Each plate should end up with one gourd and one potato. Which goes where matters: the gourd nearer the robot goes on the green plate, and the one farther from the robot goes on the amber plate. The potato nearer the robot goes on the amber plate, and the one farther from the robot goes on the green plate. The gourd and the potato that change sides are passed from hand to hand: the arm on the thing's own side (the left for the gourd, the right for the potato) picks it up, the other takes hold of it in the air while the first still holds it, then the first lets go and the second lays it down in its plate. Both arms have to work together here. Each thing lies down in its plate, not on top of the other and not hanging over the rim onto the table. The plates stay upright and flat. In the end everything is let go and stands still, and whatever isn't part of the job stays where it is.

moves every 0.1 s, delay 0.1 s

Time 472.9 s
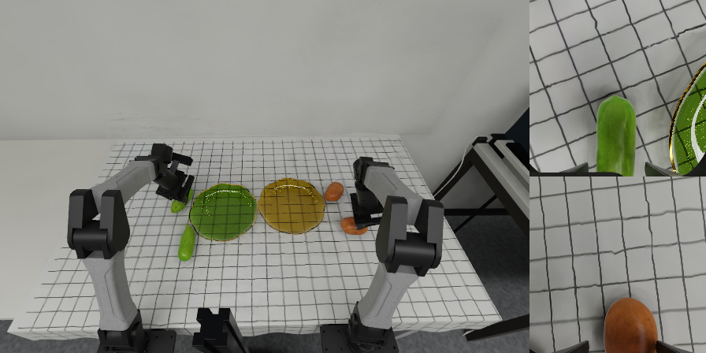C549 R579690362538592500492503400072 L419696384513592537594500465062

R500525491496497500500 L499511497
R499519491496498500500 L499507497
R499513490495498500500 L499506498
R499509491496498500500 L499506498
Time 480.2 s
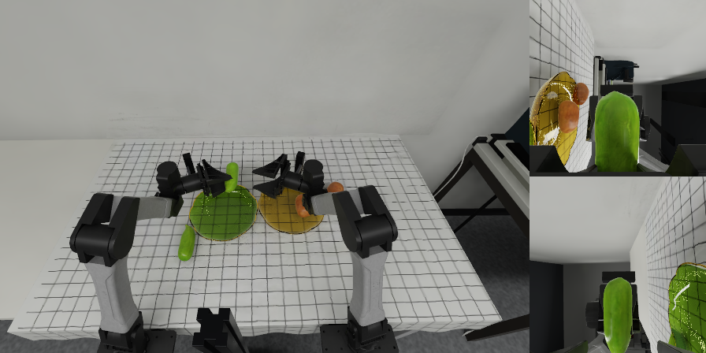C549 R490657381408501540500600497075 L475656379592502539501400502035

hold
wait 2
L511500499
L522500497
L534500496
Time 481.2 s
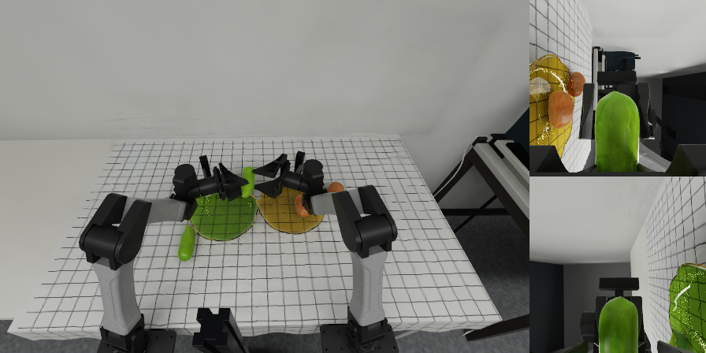C549 R489657381408501540500600497075 L490656373594502534501400502035

L519500505500493500490
L510500507500494500490
L503500508500495500490
L499500508500495500490
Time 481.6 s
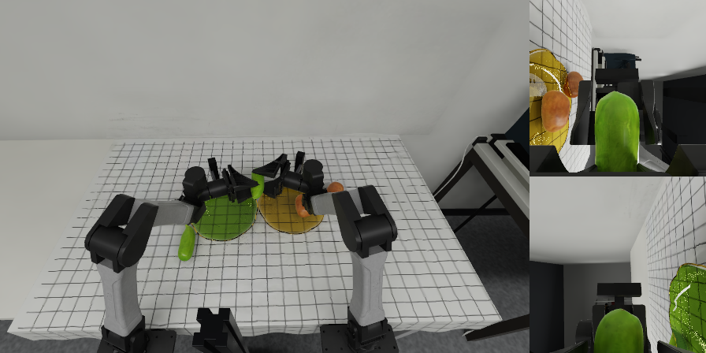C549 R489657381408501540500600497075 L496656372593502537502400502035

L498500507500496500490
L498500506500497500490
L498500506
L499500505
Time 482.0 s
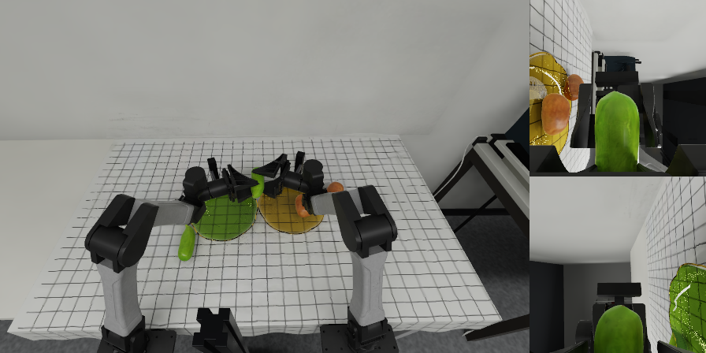C549 R489657381408501540500600497075 L496656373592502539502400502035

L499500504
L499500503
L499500502
hold
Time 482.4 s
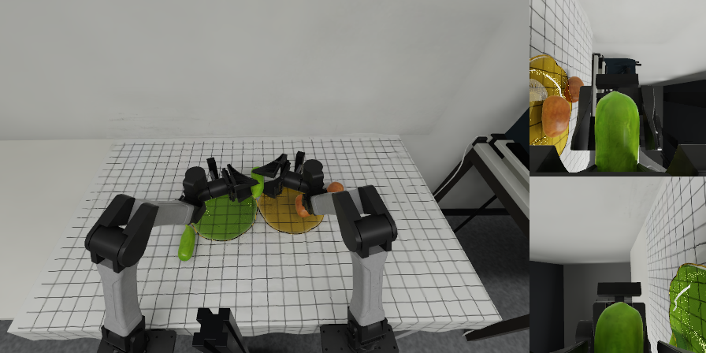C549 R489657381408501540500600497075 L496656374592502540502400502035

hold
R500500500500500500460
R500500500500500500460
R500500500500500500460
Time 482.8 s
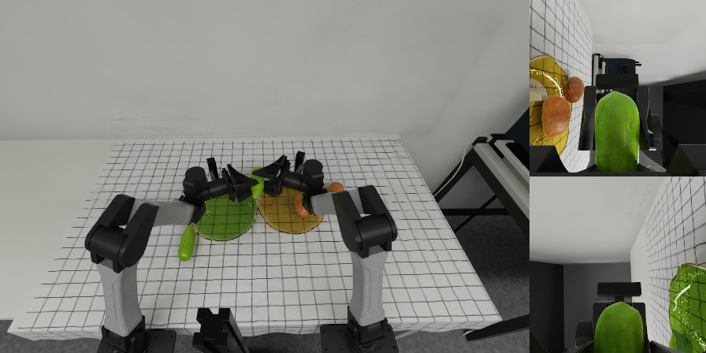C549 R489657381408501540499600497049 L496656374592503540502400503035

R500502499499500499477
R500501499499500499481
R500501500499500500482
R500501499499500500482
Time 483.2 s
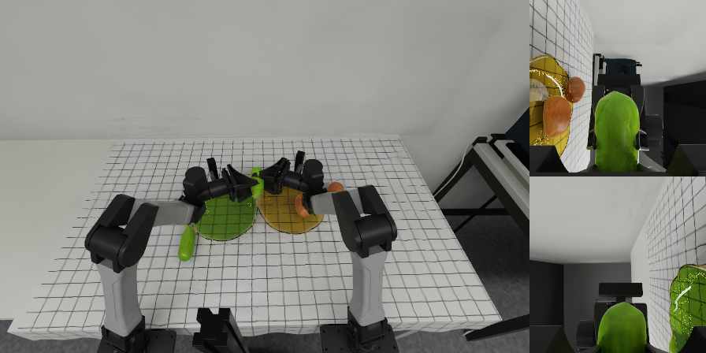C549 R489657381408500540499600498035 L496657374592503540502400503035

R500501499499500500482
L501499500501500500540
R500501499 L501499501501500500540
L500499501500500500532
L500501500500500500510
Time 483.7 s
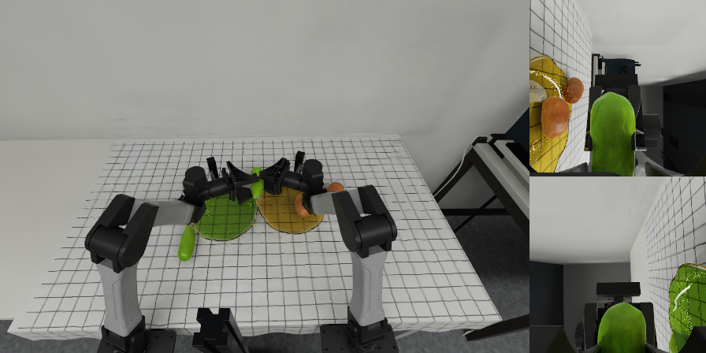C549 R489657381408501540500600497035 L496656374592502540502400501070

R509500496500500499490 L490502495
R518500492 L479502491
R530507491500500485490 L458508479498500509500
R540510490501500472490 L441513468498500518500
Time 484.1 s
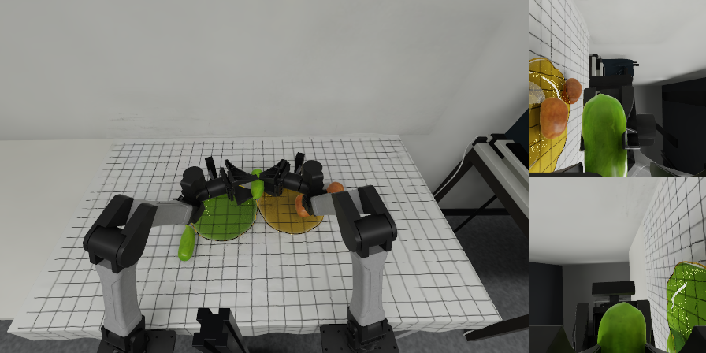C549 R490660380408507540503599490035 L494656373591503540502400502074

R542502496512498462490 L435513461503501529500
R536491506524494458490 L439512459510503537500
R529489517530491455490 L446517459515506543492
R529497522529492452490 L448520467518508546492
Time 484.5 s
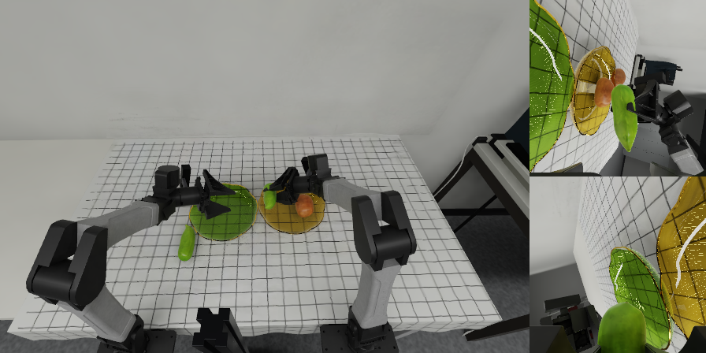C549 R501669374418548530541587474035 L474661359585538537533408520070

R530507524524493449490 L445521478520507549500
R528515523519494447490 L441522482518506551500
R528526524514495447490 L438524482514504553500
R532537523510498447490 L436526480511503554500
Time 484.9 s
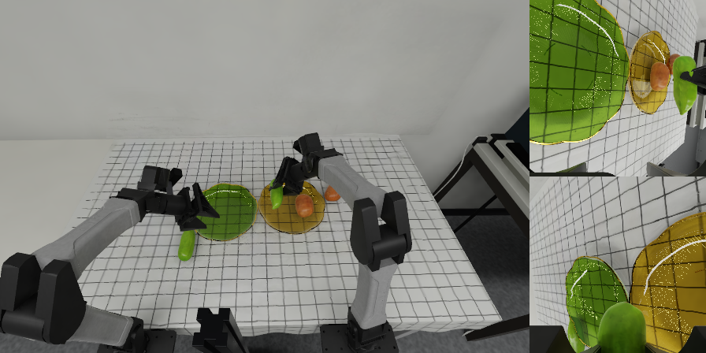C549 R507670376446577533580560492035 L458667346562571534572432510066

R533543521508500451490 L436526479508502554500
R533542519507501456490 L436525477505501554500
R528539516506501466490 L444521480502500545500
R523536514505501475490 L452519483501499537500
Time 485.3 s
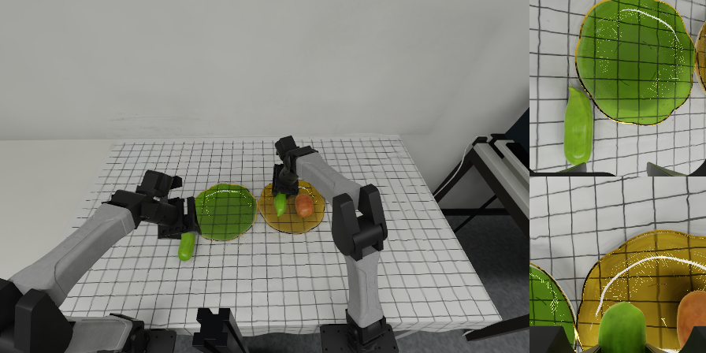C549 R513684379484593534598517498035 L443673338522590538597475503066

R517531512505501485490 L465517487499498524500
R513529507503501491490 L477514489498499515500
R511526499500501494490 L485511491497499509500
R508524496498500496490 L490510490497500506500
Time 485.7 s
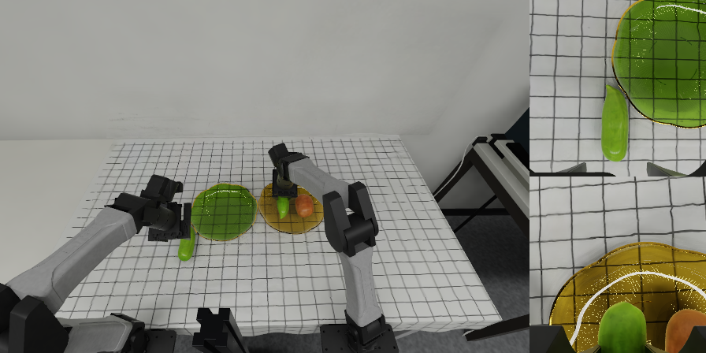C549 R516692383498592540600504498035 L434675337502592540600496504066

R506517497498500497522 L493510489496500505500
R505512498498500497522 L494510489496501504500
R505510498499500498519 L496508491497501503500
R504509498 L497504495
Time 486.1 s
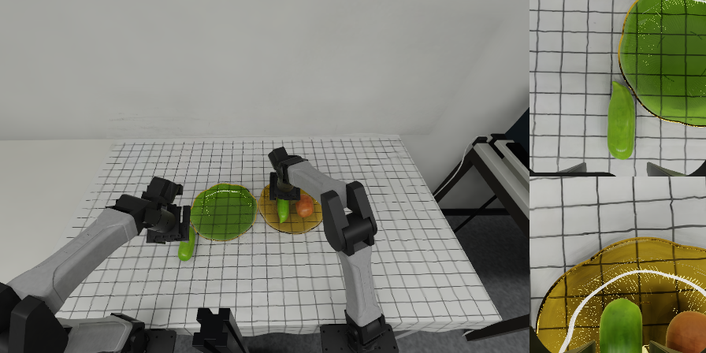C549 R517695383499592539600502497058 L433677335498592538600500505066

R501497504 L499501497
R498486511
R497460513
R496437516504500500500
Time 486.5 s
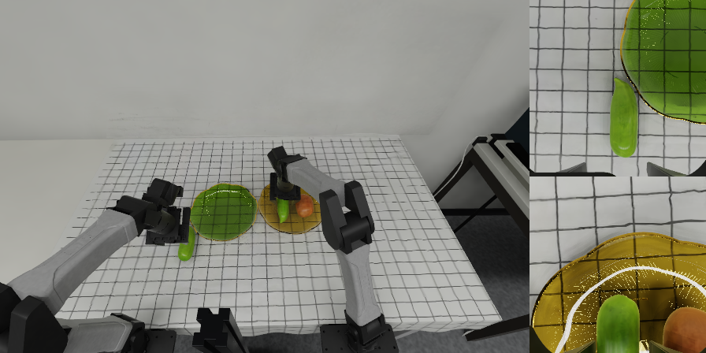C549 R517694382502594534600499497057 L432677334497593538600501504066

R515428511505506501500
R532433509506511502500
R556457506504520501517
R575468512506528502517
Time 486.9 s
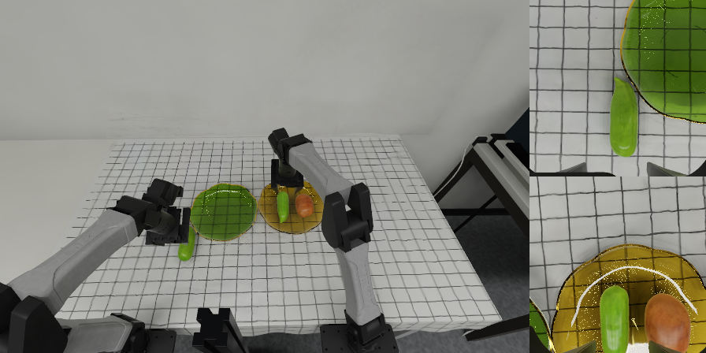C549 R521678382504595532600498494061 L432678334497593538600501504066

R583477516507532501508
R583487511505533501500
R576498509503531501500
R571502508502530501500
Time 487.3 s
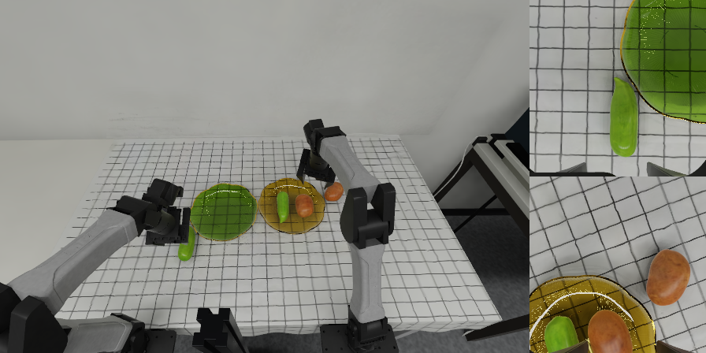C549 R546674387514594532593498464074 L432678334497593538600501504066

R556501507503524501500
R542503507503519500500
R523503505502512500500
R511503503501507500500
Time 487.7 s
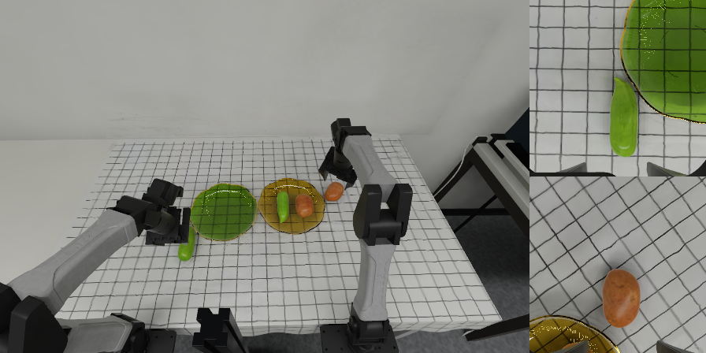C549 R563675389521593529582499443074 L432678334497593538600501504066

R506503503501505501500
R506502503501504501500
R506502502500504500500
R506502502500504500500
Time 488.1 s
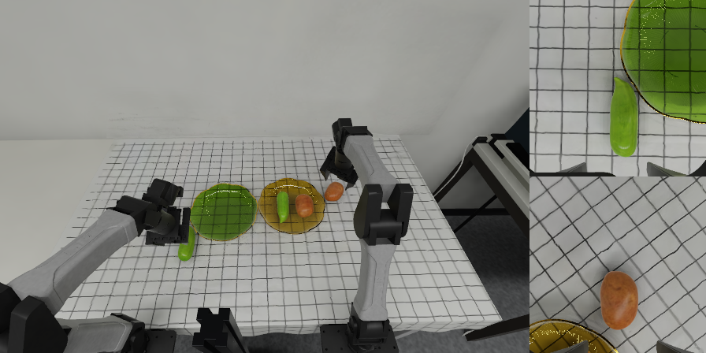C549 R563675389522593529581499442074 L432678334497593538600501504066

R506502503501503500500
R505499503
R504497502
R501497500
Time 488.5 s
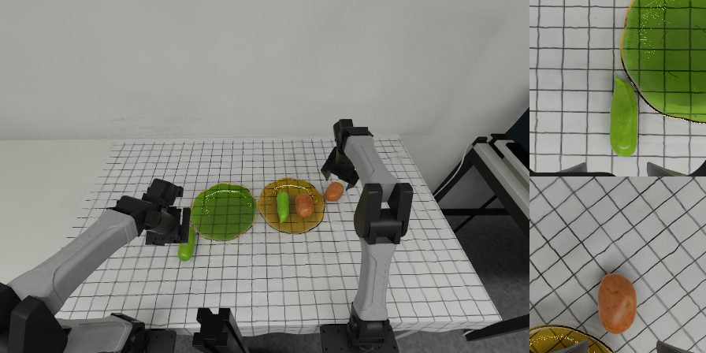C549 R564676390522593528580499439074 L432678334497593538600501504066

R500498501
R500498501
R500498500
R500498500
R500498500
hold
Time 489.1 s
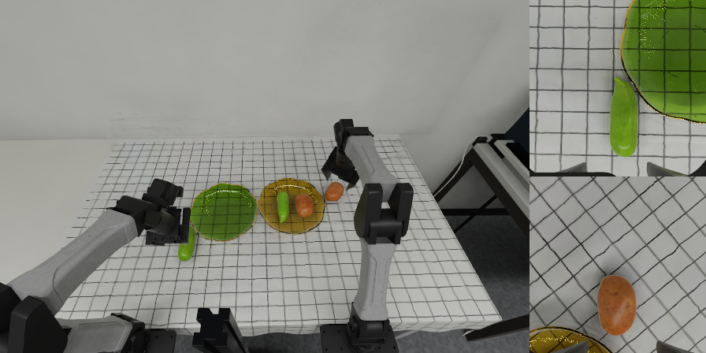C549 R565676390522593529579500439074 L432678334497593538600501504066

R500498499
R500498499
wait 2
R500508503500499500500 L503512508
R501518506500497500500 L505524516500499500500
R501529505498496500500 L506536518499498500500
R501539499495495500500 L504544514497498501500
R500543497494495500500 L502543507496498501500
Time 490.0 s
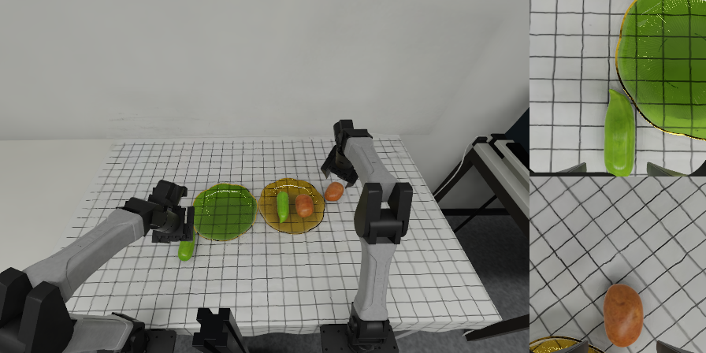C549 R565678394522591534580503440074 L434684339498592540600500504066

R500546495493495501500 L501539504497498501500
R499544493493496501500 L500532502498498500500
R499542492493497501500 L500527502
R498537493494497501500 L500517502
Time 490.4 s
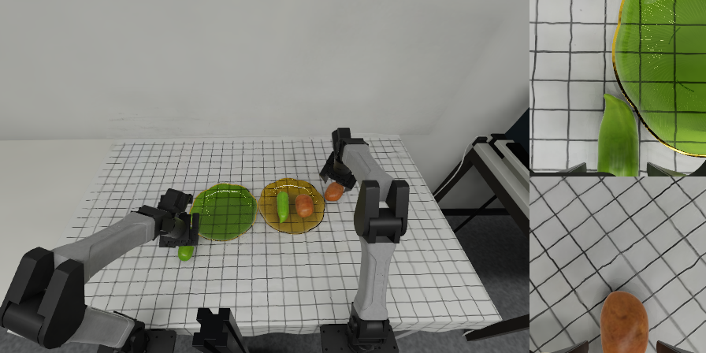C549 R565687395523591535582502442074 L434696340498592539600501504066

R497534494494498502500 L500511502
R497528493494498502500 L500506502
R497523493494498502500 L500506502
R497519493494498502500 L500506502
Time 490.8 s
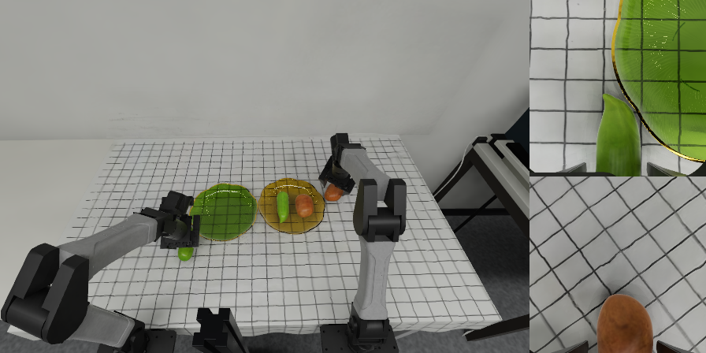C549 R566692395523591534582501442074 L434698340498592539600501504066

R497518493495498502500 L500506502
R497518493495498502500 L499505501
R498517493495498502500 L500502501
R498515494495498501500
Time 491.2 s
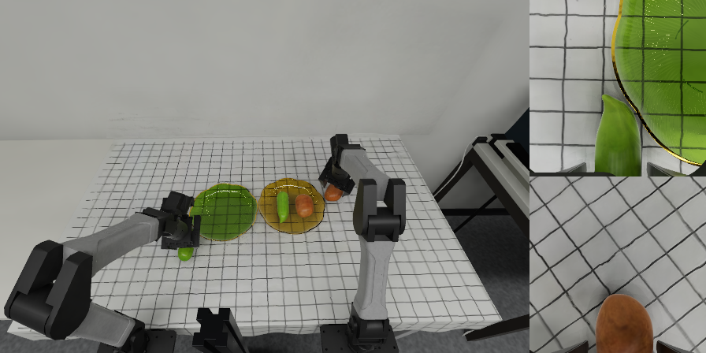C549 R566694395522592533582501443074 L434699340497593538600501505066

R498510496497499501500
R499504497
hold
hold
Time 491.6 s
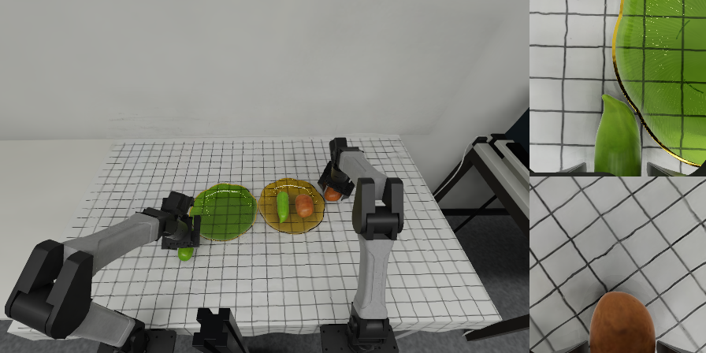C549 R565697393521593530583499443074 L435699340497593537600501505066

R500498501
R500498501
R500498501
R500498501
R500498501
R500498501
R500498501
hold
R500498501500500500460 L500500501500500500460
R500498501500500500460 L500500501500500500460
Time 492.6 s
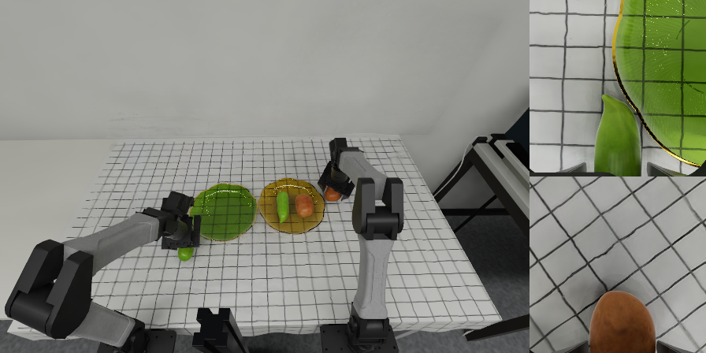C549 R565697393521593530583499444067 L435699340497593537600501505059

R500498501500500500473 L500499501500500500466
R500498501500500500477 L500499500500500500477
R500485509500500500477 L500499501500500500477
R500472518501500500477 L500499501500500500478
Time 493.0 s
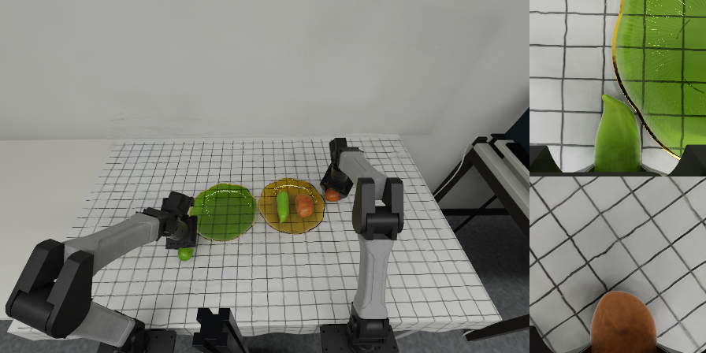C549 R565697392521594528583499444055 L435699340497593537600501505040

R496449520505499502490 L494497497
R492434513508498505490 L489496494
R474437498514493517490 L491484501
R457441489521489527490 L495473509
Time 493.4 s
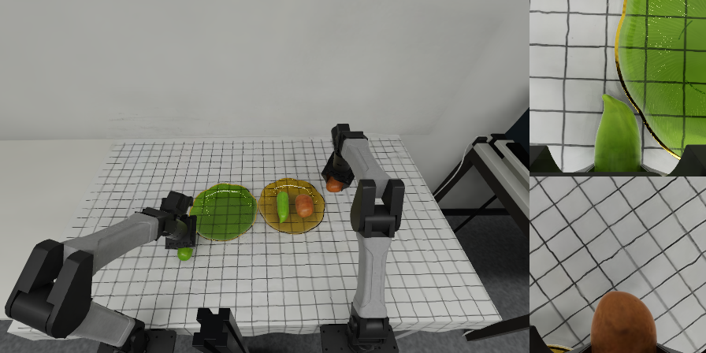C549 R564683395518594529583502444055 L433699340497593536600501506040

R444447478522485537490 L503450518503502500490
R436452472521482542490 L508432525506502499490
R431464473518480546490 L519442539506503499490
R428474471514479548490 L530457551505504499490
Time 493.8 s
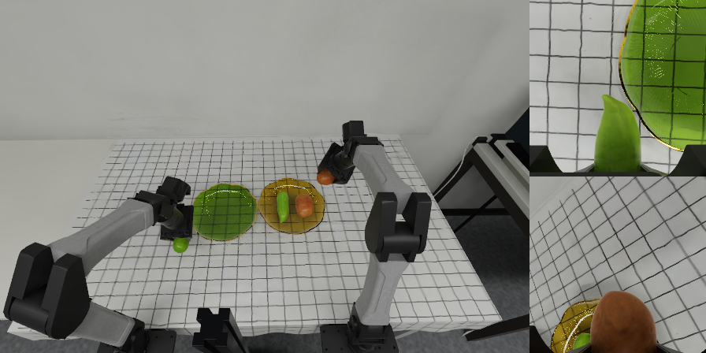C549 R550668392482583554582542461055 L434685344496594534600501507040

R427478470510478550490 L537482555503505500490
R427476467508478551490 L537499548500505501490
R429473465505479552490 L532514542500504501490
R430472461501478552490 L528523541500503501490
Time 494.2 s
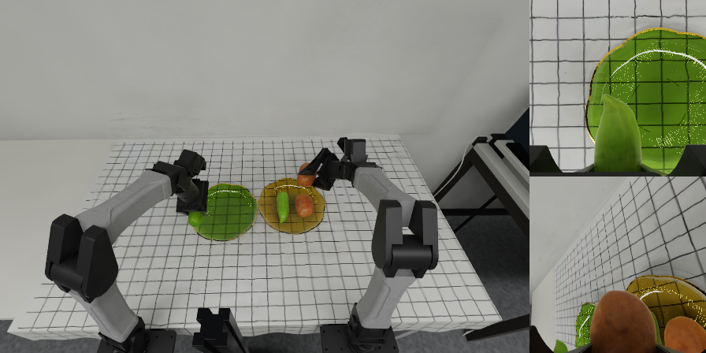C549 R531665389439551560557581490055 L445679362499593537600500501040

R436475459495478547490 L519532529
R441484459488478542490 L512536519
R457500466480482531490 L506532507
R470511474475486523490 L501531498
